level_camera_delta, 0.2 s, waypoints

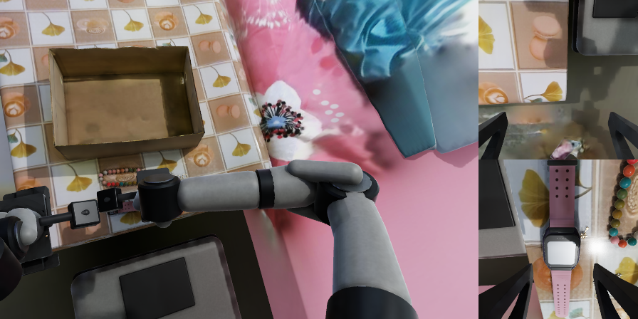R 10 748 107, 0 100 0, -20 0 98, 56. L -185 667 26, 3 100 -4, 28 -5 -96, 90. Camera 798, 26 93 27, 96 -27 0

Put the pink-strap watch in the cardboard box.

R499502499501500501499 L500500500500500500499
